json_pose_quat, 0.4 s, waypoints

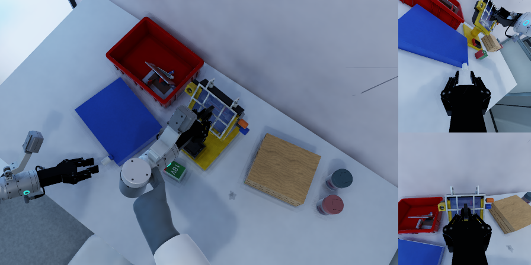R 642 27 166, 92 -7 -39, -8 -100 -1, 10. L 368 212 55, 78 -48 -40, -20 -80 57, 35. Camera 383 -143 1030, 23 17 -96, 60 -80 0
{"right": {"position": [0.642, 0.027, 0.166], "rotation": [0.018, 0.832, -0.033, 0.553], "gripper": 0.010}, "left": {"position": [0.368, 0.212, 0.055], "rotation": [0.314, 0.837, 0.050, 0.446], "gripper": 0.035}}

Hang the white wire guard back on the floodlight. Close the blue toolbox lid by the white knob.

{"right": {"position": [0.639, 0.027, 0.161], "rotation": [0.026, 0.833, -0.035, 0.551], "gripper": 0.000}, "left": {"position": [0.367, 0.212, 0.055], "rotation": [0.318, 0.836, 0.053, 0.444], "gripper": 0.036}}
